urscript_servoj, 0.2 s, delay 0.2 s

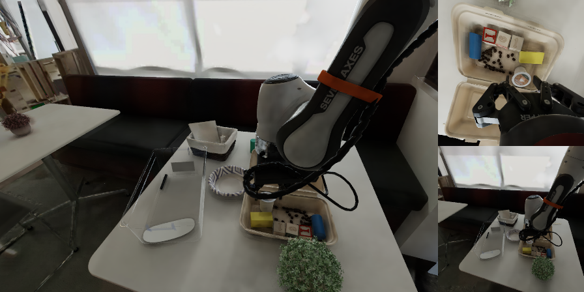R joints -4 28 4 -134 -5 162 55, 506 12 56, 0 1 -100, 77 63 0, 66. Camera 335 399 518, 56 -62 -56, -77 -63 -7
servoj([-0.0675, 0.4941, 0.0730, -2.3411, -0.0941, 2.8342, 0.9630])
rq_move(63)

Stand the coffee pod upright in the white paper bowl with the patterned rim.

servoj([-0.0520, 0.5334, 0.0568, -2.3260, -0.1070, 2.8611, 0.9705])
rq_move(61)
